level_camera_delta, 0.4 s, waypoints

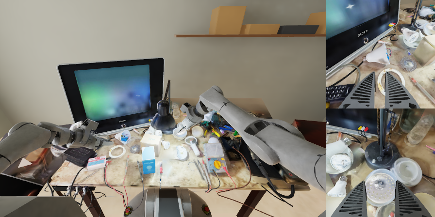R 114 574 694, -32 86 39, 79 1 62, 80. L -321 564 576, 34 72 60, 87 -1 -49, 27. Base. Camera 642, 0 50 86, 100 0 0

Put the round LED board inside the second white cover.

R499499502501499499494 L500500500500500500501 B500500500
